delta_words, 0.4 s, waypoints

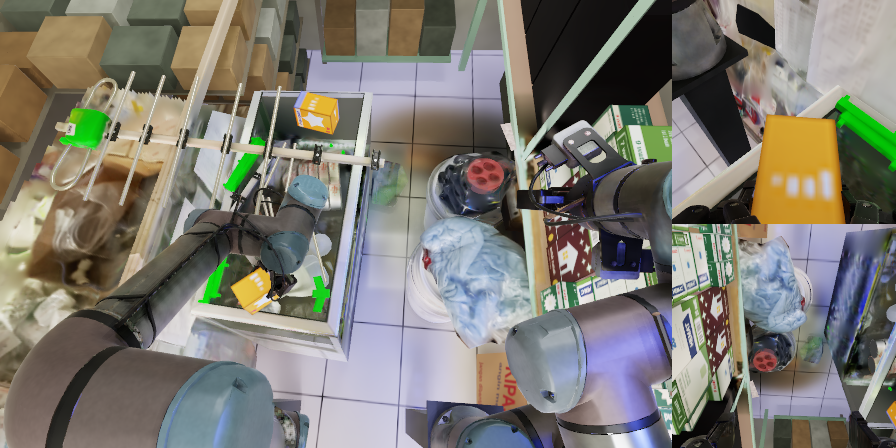R 300 566 274, 4 89 46, -100 2 5, 88. L -232 922 246, -45 82 -36, -62 0 78, 64. Camera 984, -6 92 39, 100 6 0

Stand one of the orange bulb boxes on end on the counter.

L left 2 up 13 near 4 tipaway 1 cw 3 close 39
